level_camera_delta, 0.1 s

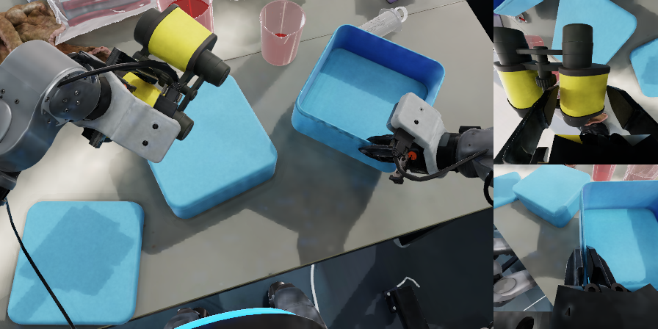R 176 560 250, -69 63 35, 47 2 88, 5. L -138 456 260, 16 90 40, -54 42 -73, 68. Camera 667, 0 93 37, 100 0 0

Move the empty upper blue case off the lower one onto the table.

R539507518503516501495 L500500500500500500459
